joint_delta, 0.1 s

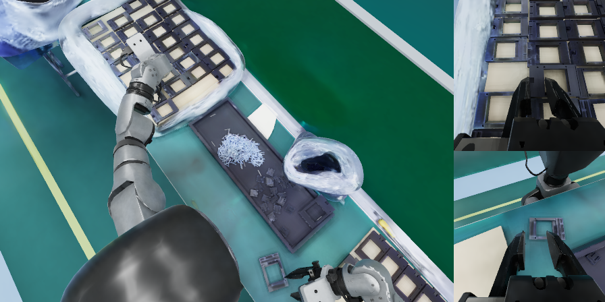R joints -89 -62 124 25 45 -74 82, 149 -181 54, -67 24 -70, 34 94 -1, 34. L joints -35 71 8 56 -89 29 58, 203 556 48, -1 71 -70, 100 2 1, 24. Camera 107 16 663, 19 25 -95, 80 -61 0

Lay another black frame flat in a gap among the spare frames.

R500500500500500500500501 L500498497503500505504488
